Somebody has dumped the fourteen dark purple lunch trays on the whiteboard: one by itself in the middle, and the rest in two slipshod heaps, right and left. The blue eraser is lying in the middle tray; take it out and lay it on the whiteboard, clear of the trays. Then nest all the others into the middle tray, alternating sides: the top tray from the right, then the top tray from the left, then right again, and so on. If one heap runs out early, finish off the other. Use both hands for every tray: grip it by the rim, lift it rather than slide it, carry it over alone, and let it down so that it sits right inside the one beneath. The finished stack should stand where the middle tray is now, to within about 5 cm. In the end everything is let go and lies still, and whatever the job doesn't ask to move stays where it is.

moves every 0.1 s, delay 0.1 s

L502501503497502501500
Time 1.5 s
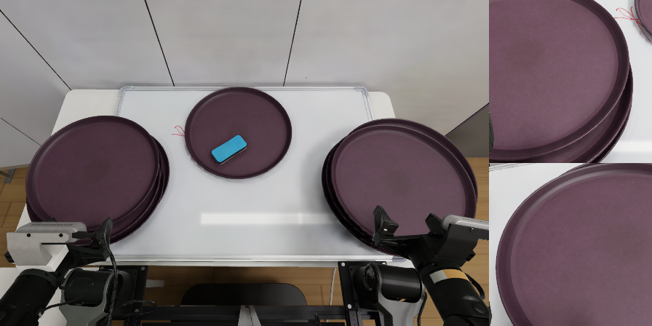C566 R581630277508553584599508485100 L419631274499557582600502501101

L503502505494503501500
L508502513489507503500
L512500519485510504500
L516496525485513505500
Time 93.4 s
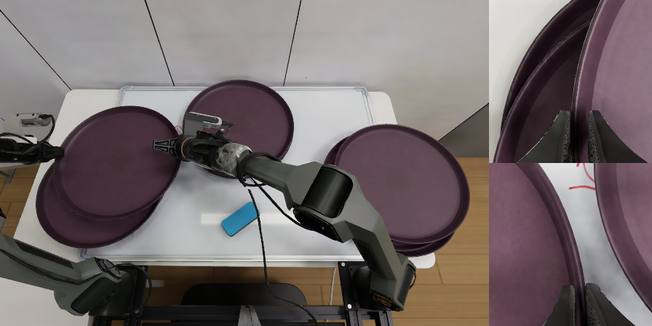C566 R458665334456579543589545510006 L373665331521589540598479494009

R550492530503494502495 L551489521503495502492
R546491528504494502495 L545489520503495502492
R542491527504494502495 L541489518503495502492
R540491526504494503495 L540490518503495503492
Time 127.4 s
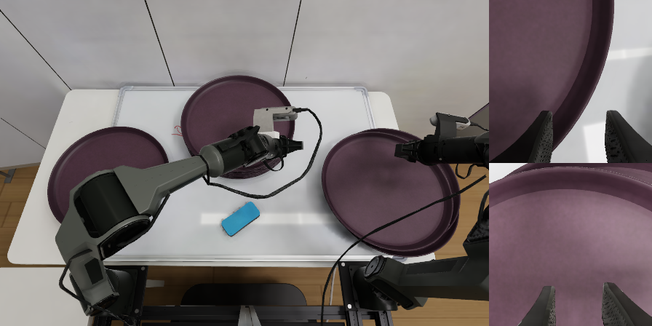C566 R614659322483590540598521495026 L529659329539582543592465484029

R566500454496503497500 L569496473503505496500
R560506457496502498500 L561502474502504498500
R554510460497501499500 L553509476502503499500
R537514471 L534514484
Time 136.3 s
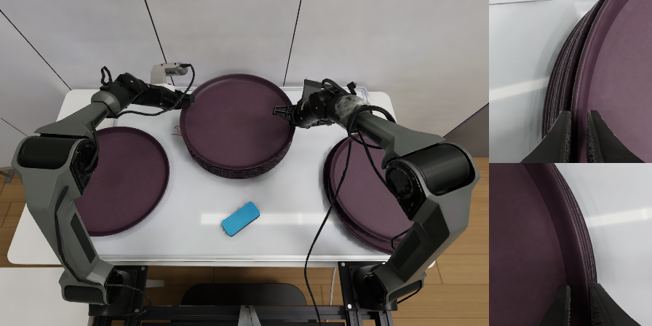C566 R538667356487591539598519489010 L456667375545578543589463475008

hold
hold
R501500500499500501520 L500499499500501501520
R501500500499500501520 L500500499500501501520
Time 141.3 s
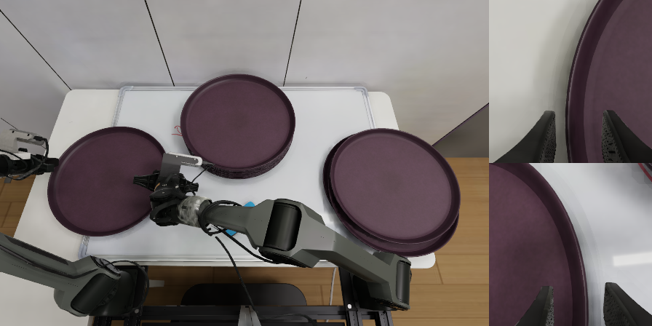C566 R445678318473574561594535498028 L359675329520585549597490478026

hold
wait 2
R499504503 L501505501
R497508504 L501510503
R497510505 L501512504
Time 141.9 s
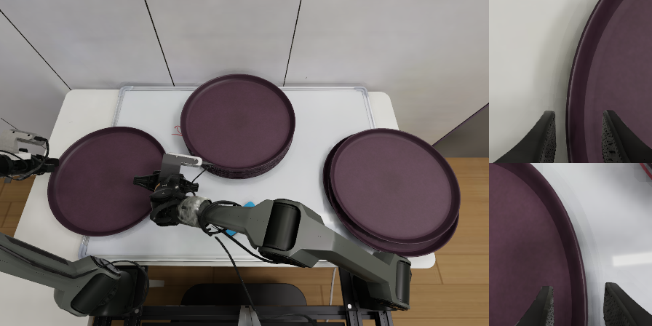C566 R444679318473574561594535499028 L359676329520585549597490478026

R498508505 L501509503
R498506505 L502507503
R499506505 L502507504
R499506506 L503508504
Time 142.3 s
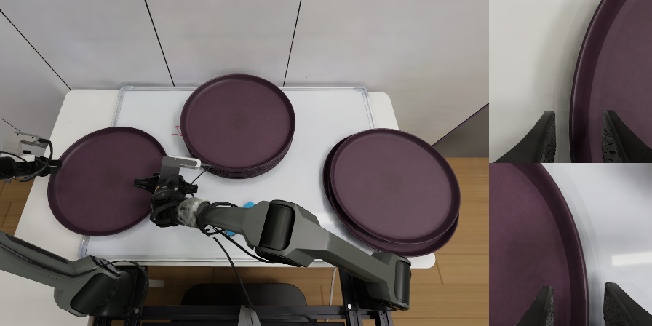C566 R443683318473574561594534499028 L359680329520585549597489479026

R499507507 L503509504
R500505507 L503507504
R501503506 L502504503
R501500505 L502502502
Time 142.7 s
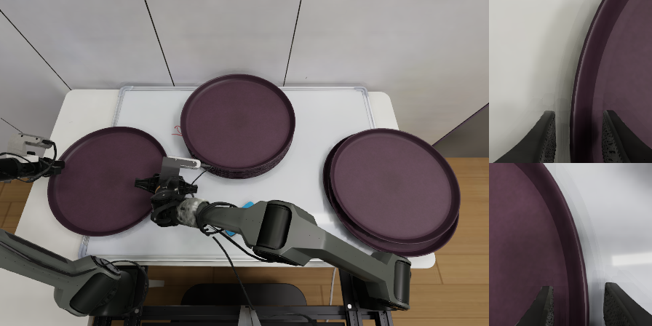C566 R443685319473574561594534500028 L359682330520585549597489479026

R501498504500501501487 L502500502500501500494
R501498504500501501487 L502500502500501500494
R501499504500501501493 L502500502
R501499503 L502500502
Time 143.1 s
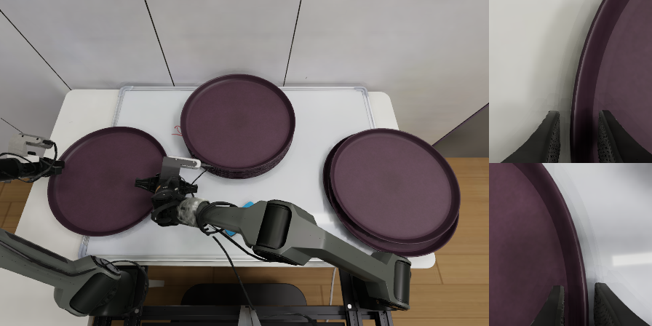C566 R443685319473574561594535500016 L359683330520585549597489479021

R500499502 L501499501
L501499501
R500499500500500500484 L500499501500500500480
R500500500500500500484 L500499501500500500480
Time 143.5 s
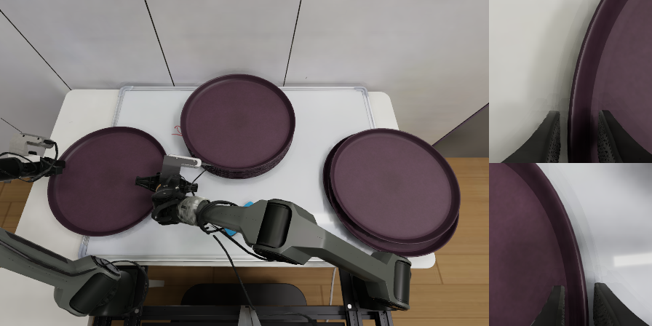C566 R443685320473574561594535499012 L360683330520585548597489478016

R501501500500500500494 L500500500500500500489
R501500500500500500494 L500499500500500500489
R501500500500500500494 L500500500500501500489
hold
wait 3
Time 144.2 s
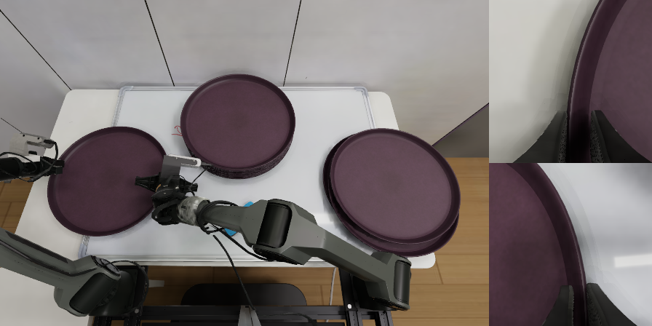C566 R443685320472574562594535500007 L360683330520585548597489478012

R501493500 L500492500
R501485500 L500485500
R501470500 L500471500
R501455500500500499494 L501458500501500499490
R502441501500500498494 L501446500
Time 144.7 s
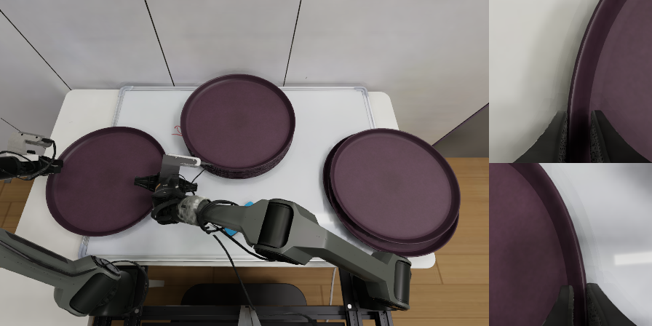C566 R443682319472574561594535500007 L360680330521586547597488479012

R503434502 L501440499502499498490
R505441503500499498494 L504446499
R508450503 L507452499
R518463509500499500494 L518464504501498500490
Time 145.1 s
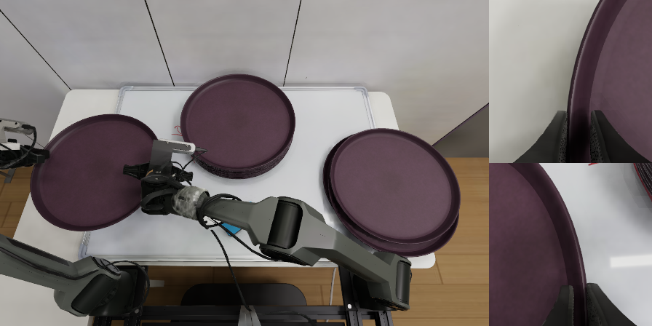C566 R443663321473575561595532502007 L360663330523585548597486480012

R528473514500499501494 L527472509
R543483524501498500494 L542480515502497501490
R552490531501496500494 L550487519502495501490
R557494536501495501494 L556490521502494502490
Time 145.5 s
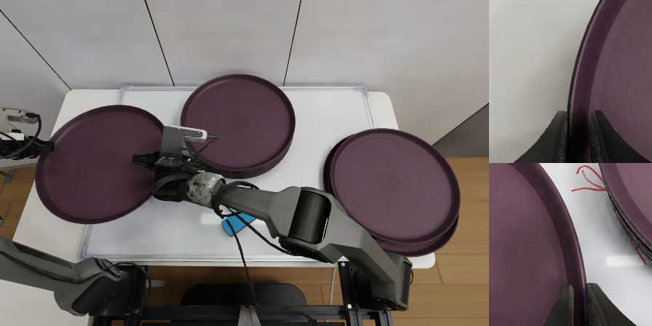C566 R456658326472576559595532503007 L372658333522585547597484482012

R559495539502495501494 L559490522503494502490
R560494540503494501494 L559490522504493501490
R559494539502494501494 L558491521504493501490
R558493538502494500494 L558491520503493501490
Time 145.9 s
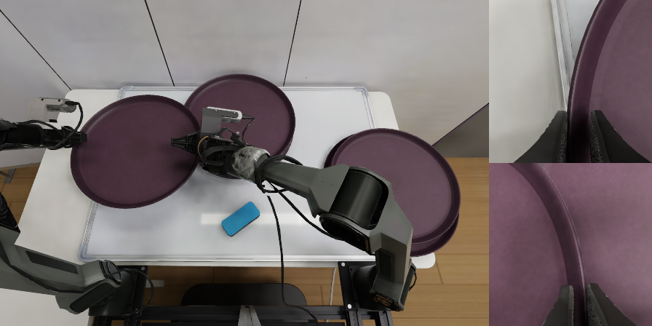C566 R474658337469576558594532509007 L390658340519585548598485488012

R556493537502494500494 L557491519503493501490
R550493534502495501494 L552491517503494501490
R545493530502495501494 L547491516503494501490
R540493527502496501494 L542491514503495501490
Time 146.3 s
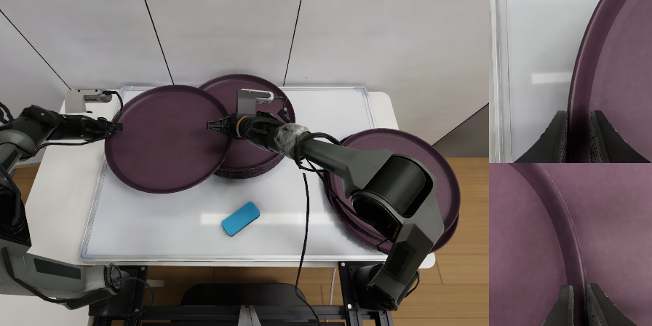C566 R493658348466576556594531515007 L409658346516585549599484494012

R536493525502496502494 L538490513503495501490
R534492524502497502494 L536490514504496501490
R534491524502497502494 L536489515504496501490
R537491526503498502494 L538488518505497501490
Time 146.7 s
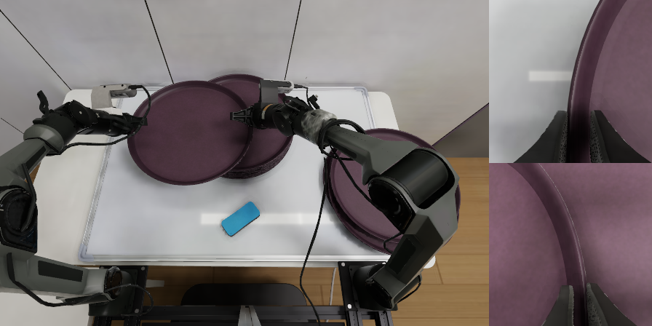C566 R507658356464577553593531519007 L423658349514586549599484499012

R539491526503498502494 L542489521505497501490
R546492528502498501494 L548490523505498501490
R551492530 L553489526505498500490
R548494529 L551492526505498500490
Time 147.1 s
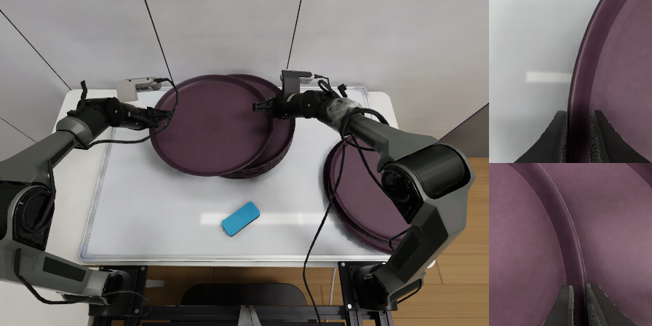C566 R524658364462577552593530523007 L441658354512586550599485503012

R543498527 L546495525505499500490
R529506520502500502494 L532503520504499500490
R518513514 L520509515504500500490
R507514510 L509511511504500500490
